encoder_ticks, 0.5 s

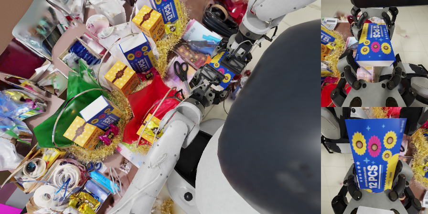R joints 85 -39 -126 -132 -50 -24 -11, 189 -285 191, -1 49 -87, 100 0 -1, 104. L joints 46 -73 -7 -107 53 -7 -26, 190 -218 207, -3 -91 -41, -100 2 2, 104. Camera 219 69 975, 9 -12 -99, -82 -58 0
3019,1599,615,542,1478,1777,1920,104,2570,1219,1969,832,2647,1966,1749,104

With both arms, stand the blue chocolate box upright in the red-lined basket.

3041,1626,555,540,1451,1825,1846,98,2511,1220,1955,784,2595,1952,1622,98
